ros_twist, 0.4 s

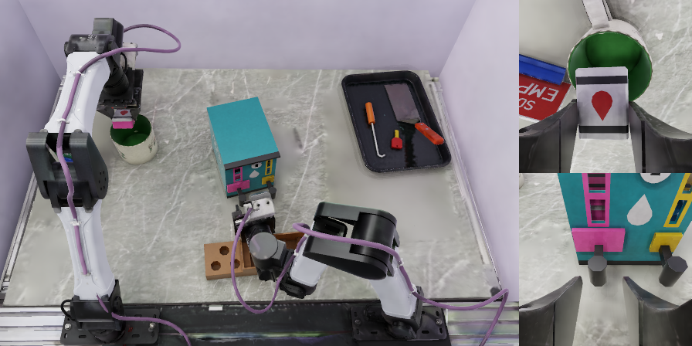R 263 20 62, 96 27 -10, 28 -96 2, 42. L 465 314 157, 32 3 -95, 3 -100 -3, 45. Camera -174 22 975, 50 -3 -87, -2 -100 3

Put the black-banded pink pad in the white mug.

right_twist: {linear: {x: 0.014, y: -0.137, z: 0.024}, angular: {x: -0.01, y: 0.15, z: 0.07}}
right_gripper: {position: 0.042}
left_twist: {linear: {x: 0.001, y: 0.001, z: 0.000}, angular: {x: 0.00, y: 0.01, z: -0.01}}
left_gripper: {position: 0.000}
